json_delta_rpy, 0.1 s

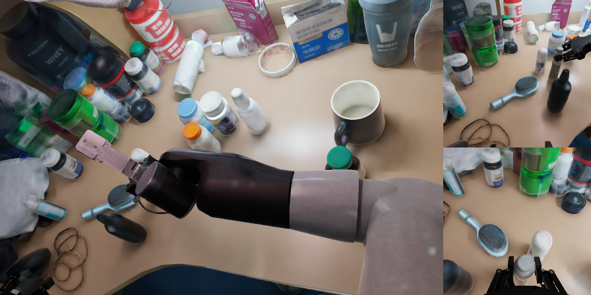R 447 175 115, 56 61 -57, 74 -67 0, 29. L 263 414 143, 74 -35 -57, -43 -90 0, 69. Camera 74 -235 706, 51 29 -81, -13 -91 -40

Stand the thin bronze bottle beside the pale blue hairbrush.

{"right": {"position": {"x": 0.3, "y": -0.3, "z": 0.2}, "grip": 0.81}}
